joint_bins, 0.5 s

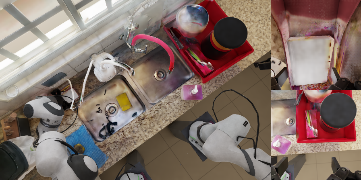R joints 9 -67 -41 -130 -34 88 -17, 201 -591 462, 26 -2 -97, -9 -100 0, 88. L joints 15 42 -10 -100 -22 145 -65, 691 307 33, 15 -30 -94, 99 2 15, 88. Camera 318 16 1214, 13 -9 -99, -58 -82 0

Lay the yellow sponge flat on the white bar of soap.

128 128 128 128 128 128 128 254 136 98 129 104 123 119 136 255
